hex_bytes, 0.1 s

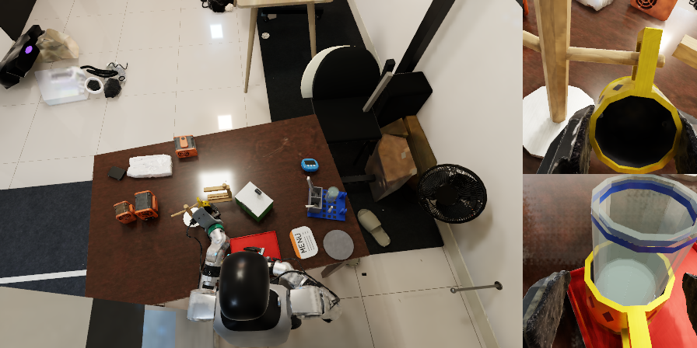R -84 1104 192, -92 30 25, 27 1 96, 78. L -238 1054 384, -46 33 83, 83 -18 53, 53. Camera 1135, -1 89 46, 100 1 0

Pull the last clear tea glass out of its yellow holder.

8028048058008008000007F07E280C800800800763
